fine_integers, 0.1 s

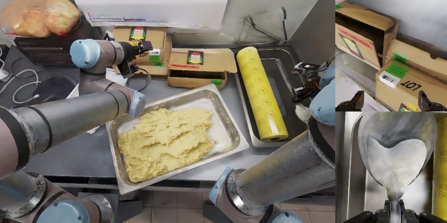R 484 -525 89, 0 1 -100, -12 99 1, 16. L 626 145 212, 67 -37 -64, -3 85 -52, 86. Camera 81 2 769, 43 4 -90, 4 -100 -3
48438,-52469,8872,1907,-31330,-85,1595,62586,14475,21179,-2881,23381,-6400,8576

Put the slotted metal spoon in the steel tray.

48460,-52468,6798,1890,-31330,-94,19,63635,16209,21172,-2253,23508,-6132,8534
